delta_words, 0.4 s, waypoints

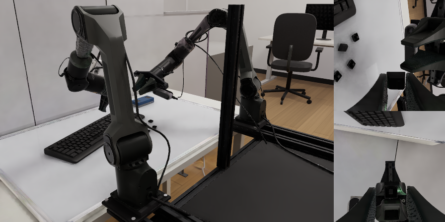R -107 309 1010, -62 37 -69, 78 16 -61, 27. L -153 299 951, 51 43 75, 40 -89 24, 15. Camera 480, 0 36 93, 100 0 0

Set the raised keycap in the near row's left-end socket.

R right 0 tipaway 21 ccw 12 tipleft 23 open 5 L left 33 down 16 near 19 tipnear 13 ccw 5 tipleft 6 close 15
